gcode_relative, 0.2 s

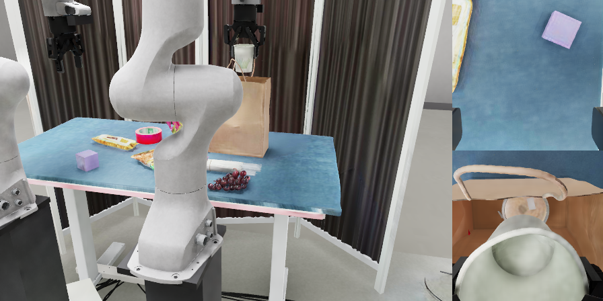R 576 -248 345, 0 1 -100, -3 -100 -1, 67. L 334 256 314, 2 -2 -100, -100 -4 -2, 85. Camera -652 -537 504, 89 26 -37, 28 -96 0

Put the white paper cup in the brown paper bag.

T1 G91 G1 X-0.2 Y-1.1 Z-27.6 A0.0 B0.0 C0.0 S66.6
